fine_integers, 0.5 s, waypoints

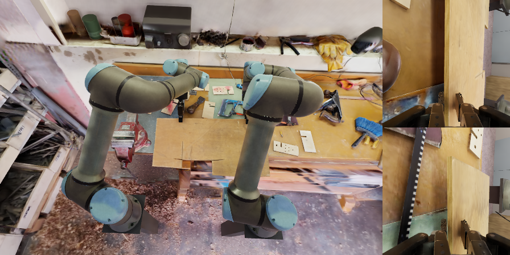R 495 -291 38, -77 -2 -64, -64 -1 77, 22. L 488 85 38, -77 -3 -64, -64 -2 77, 19. Camera -111 29 963, 51 -1 -86, 3 -100 3
49550,-29072,3764,17129,-16818,-7771,2202,48811,8452,3838,17201,-16705,-7760,1856

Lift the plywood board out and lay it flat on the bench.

51193,-29083,3698,17129,-16845,-7767,2900,50827,8594,3971,17224,-16714,-7785,2970
